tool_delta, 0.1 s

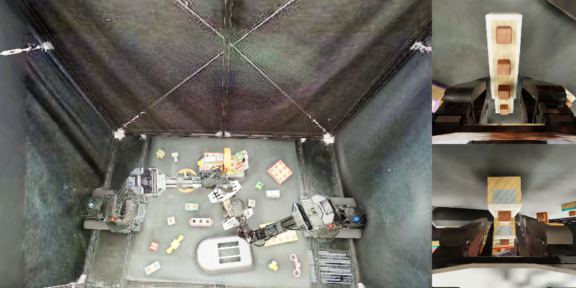R 58 1182 248, -42 50 76, -88 -2 -48, 46. L 43 1177 276, 4 100 -8, 88 0 47, 31. Camera 1228, 0 90 44, 100 0 0

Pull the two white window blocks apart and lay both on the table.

R509499508500501499501 L501499502500500500469
